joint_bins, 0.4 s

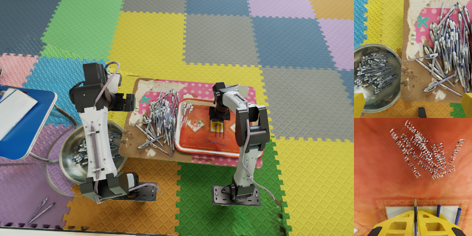R joints 11 118 80 -53 0 15, 366 -159 16, 0 0 -100, -7 -100 0, 2. L joints 13 76 98 -84 7 12, 273 274 317, 48 -1 -88, -1 -100 1, 94. Camera -132 35 984, 46 1 -89, 4 -100 1

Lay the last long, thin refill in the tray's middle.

125 113 138 99 129 124 34 128 128 128 128 128 128 255
